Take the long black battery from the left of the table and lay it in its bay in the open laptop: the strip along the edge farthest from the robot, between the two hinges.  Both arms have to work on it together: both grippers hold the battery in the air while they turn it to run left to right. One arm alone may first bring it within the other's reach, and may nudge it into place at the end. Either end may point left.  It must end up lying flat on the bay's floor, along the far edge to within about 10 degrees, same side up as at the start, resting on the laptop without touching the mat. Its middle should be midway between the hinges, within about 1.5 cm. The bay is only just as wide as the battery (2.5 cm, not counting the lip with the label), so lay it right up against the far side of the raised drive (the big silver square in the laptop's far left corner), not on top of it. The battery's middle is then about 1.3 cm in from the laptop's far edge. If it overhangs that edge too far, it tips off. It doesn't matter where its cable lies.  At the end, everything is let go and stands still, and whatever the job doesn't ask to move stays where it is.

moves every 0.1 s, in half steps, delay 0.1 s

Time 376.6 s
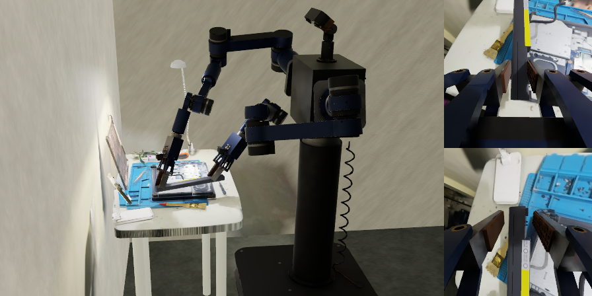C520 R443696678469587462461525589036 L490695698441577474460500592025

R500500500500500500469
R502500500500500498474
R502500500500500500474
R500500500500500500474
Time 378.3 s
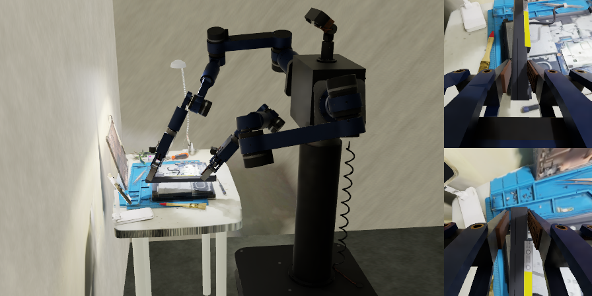C520 R430697702456587479507527596027 L481694698437577502507503600024

R470504591496552500490 L447502490496552502490
R476504588498552500490 L441504489496552500490
R482504587498552502490 L437504491496552502490
R487506581498552502490 L432502493496552502490
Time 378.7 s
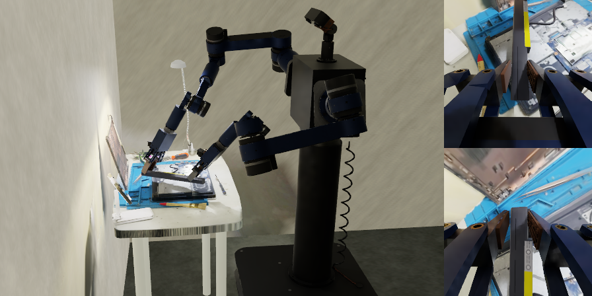C520 R424698721450587496545529584027 L470695698442577526546505589024

R491506580498552502490 L430504494498550502490
R497504566498546502490 L436504497498544502490
R498506556500540500490 L440504499498540502490
R499506546500534500490 L447504502500534502490
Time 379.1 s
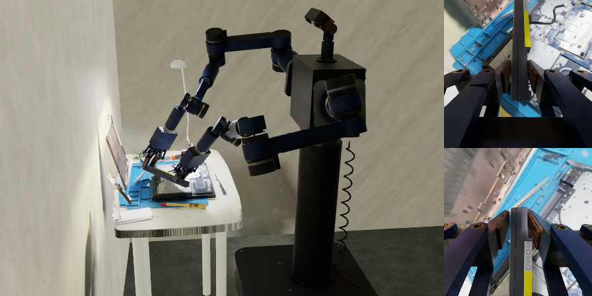C520 R423699737451586513572531562027 L457697698455578543575507565025

R502504538498530502490 L453502503500530502490
R504504533498526502490 L459502506498526502490
R503504528500524500490 L463502508500524500490
R503506526500524500490 L467502510500522500490
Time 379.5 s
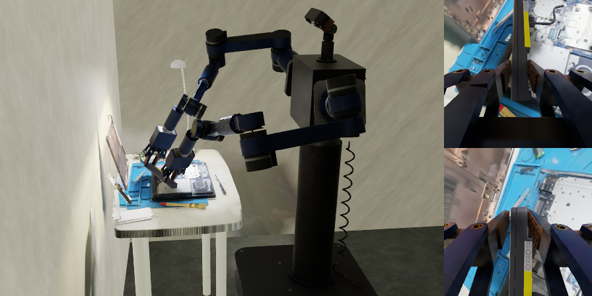C520 R424700744455586523584533544027 L448697699465578552588509546024

R504506523500522502490 L467500510500520502490
R504504523500520502490 L467502510500522502490
R504504523500520500490 L468504513500522500490
R504504519500520500490 L470502513500518500490
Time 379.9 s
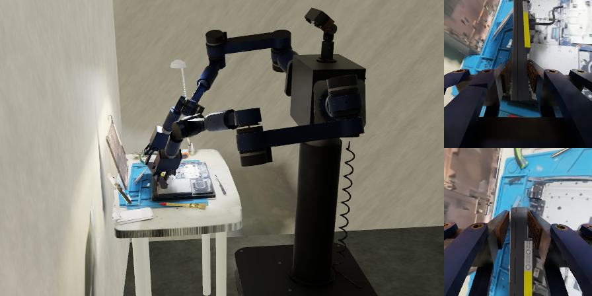C520 R425701749458586530590534529027 L441698701474578557595510531025

R504504517500518500490 L472500513500518500490
R505504513500514500490 L477502512500516500490
R503504510500512500490 L483502512500512500490
R501502506500508500490 L489502507500508502490
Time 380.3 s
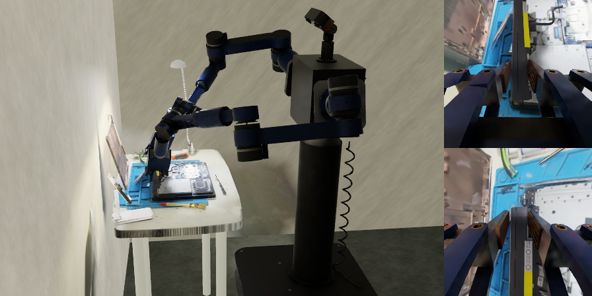C520 R425702753462586535593534517027 L435699703481578560598510519025

R502500504 L495500506
hold
hold
hold
